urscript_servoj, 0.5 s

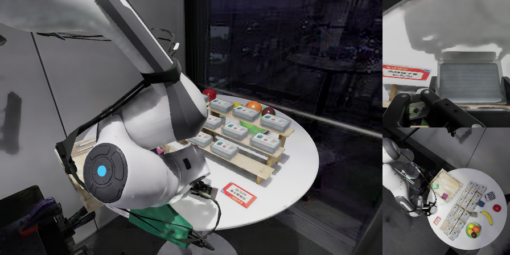R joints -30 15 2 -141 108 147 -145, 497 -187 40, 68 22 -70, -31 95 1, 76. Camera 200 -490 453, 60 64 -49, 73 -69 -1
servoj([-0.5214, 0.2604, 0.0293, -2.4553, 1.8849, 2.5643, -2.5250])
rq_move(23)

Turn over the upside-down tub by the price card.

servoj([-0.5253, 0.2535, 0.0230, -2.4913, 1.9290, 2.5657, -2.5670])
rq_move(143)
